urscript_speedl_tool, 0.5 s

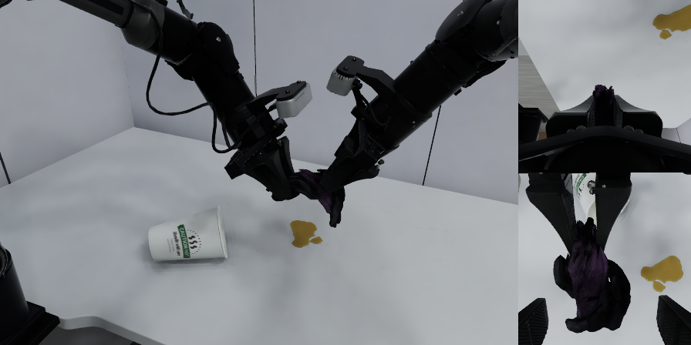R 103 279 500, -56 80 21, 38 2 93, 75. L 39 317 510, 52 82 -24, 37 3 93, 17. Camera 488, 0 50 87, 100 0 0

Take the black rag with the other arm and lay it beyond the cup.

speedl(in_tool([-0.043, -0.076, -0.160, -0.34, 0.63, 0.28]), a=5) # right
rq_move(1) # right
speedl(in_tool([0.032, 0.004, -0.034, -0.04, 0.02, -0.06]), a=5) # left
rq_move(255) # left
